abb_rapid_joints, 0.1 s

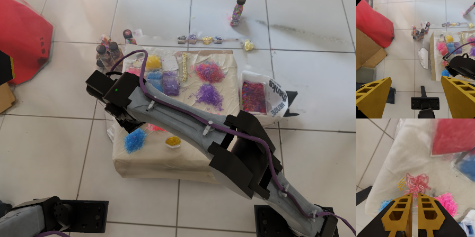R joints 59 146 129 -65 4 22, 279 134 18, 13 9 -99, 60 -80 1, 6. L joints 13 76 98 -82 5 12, 274 356 312, 50 2 -87, 0 -100 -2, 93. Camera 89 1 610, 31 2 -95, 2 -100 -1
T_ROB_R: MoveAbsJ [59.3,146.0,129.2,-64.9,3.9,21.8], vmax, fine, tool0;
T_ROB_R: g_MoveTo 6.0;
T_ROB_L: MoveAbsJ [12.6,76.1,97.6,-82.3,5.1,11.5], vmax, fine, tool0;
T_ROB_L: g_MoveTo 93.0;

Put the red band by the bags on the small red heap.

T_ROB_R: MoveAbsJ [59.3,145.7,129.5,-64.5,4.3,21.9], vmax, fine, tool0;
T_ROB_R: g_MoveTo 0.0;
